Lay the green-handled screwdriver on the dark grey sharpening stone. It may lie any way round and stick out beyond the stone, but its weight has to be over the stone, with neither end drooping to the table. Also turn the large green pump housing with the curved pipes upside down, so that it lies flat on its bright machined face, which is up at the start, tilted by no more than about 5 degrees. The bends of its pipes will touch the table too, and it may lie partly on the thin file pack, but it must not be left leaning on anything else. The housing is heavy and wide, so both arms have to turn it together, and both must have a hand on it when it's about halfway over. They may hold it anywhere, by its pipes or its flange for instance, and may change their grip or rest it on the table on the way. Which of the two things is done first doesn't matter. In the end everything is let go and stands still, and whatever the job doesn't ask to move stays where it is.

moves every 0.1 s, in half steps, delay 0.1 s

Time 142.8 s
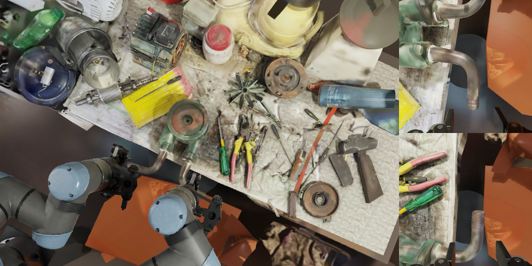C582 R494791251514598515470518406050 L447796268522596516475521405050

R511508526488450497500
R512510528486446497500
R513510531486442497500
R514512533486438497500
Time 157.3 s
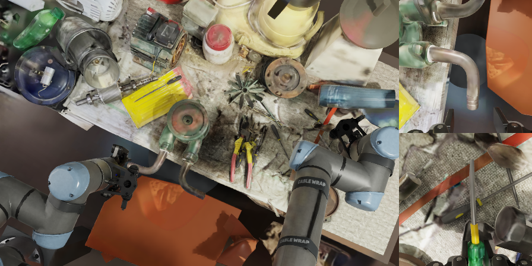C582 R602815273496600493586507551021 L447796268522596516475521405050

R500496500500500500509
R500494500500500500509
R500482500500500500508
R500470500
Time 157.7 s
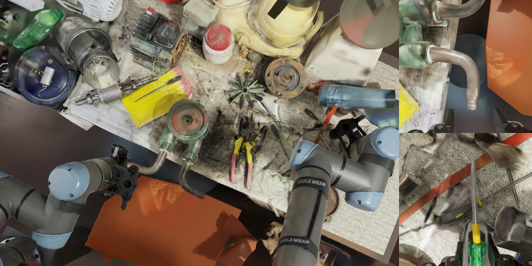C582 R602815273496600493586507551030 L447796268522596516475521405050

R500458500
R501450502
R501452502
R501450502502500499521
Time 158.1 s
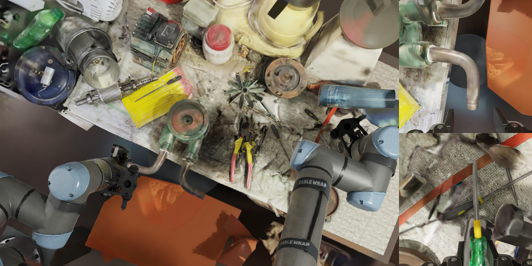C582 R601810272495600493586508551030 L447796268522596516475521405050

R502448504502500499521
R502446504502500499521
R502444504500500500521
R501444502500500500510
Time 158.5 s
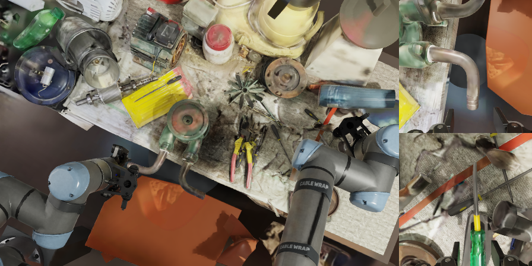C582 R602806273496600493586507551051 L447796268522596516475521405050

R501444502
R501448502
R501460502
R501470502
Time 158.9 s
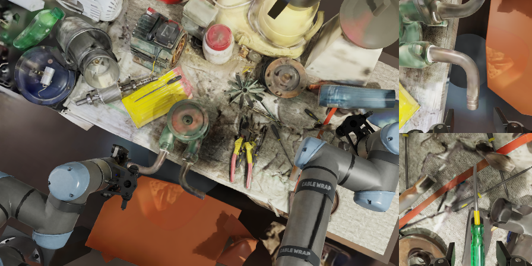C582 R602800273495600493586508551050 L447796268522596516475521405050

R501480502
R501486502
R501490502
R501492502
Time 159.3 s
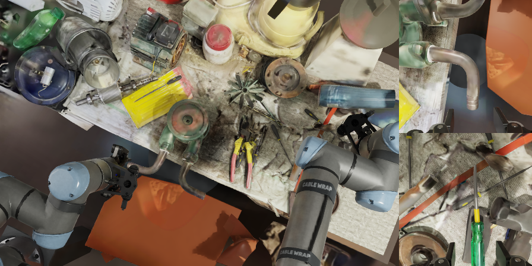C582 R602799273495600493586508551050 L447796268522596516475521405050

R501492502
R501494502
hold
hold
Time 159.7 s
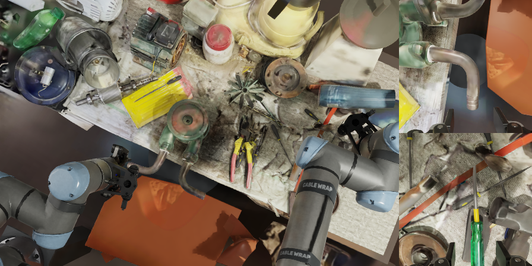C582 R602798273496600493586507551050 L447796268522596516475521405050

hold
hold
hold
hold
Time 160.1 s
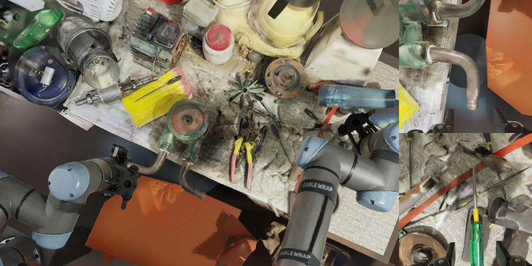C582 R602797273496600493586507551050 L447796268522596516475521405050

hold
hold
hold
hold
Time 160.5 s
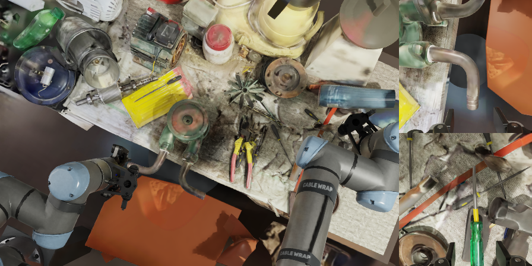C582 R602797273496600493586507551050 L447796268522596516475521405050

hold
hold
hold
hold
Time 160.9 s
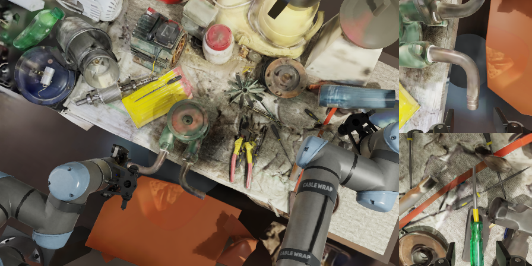C582 R602797273496600493586507551050 L447796268522596516475521405050

done
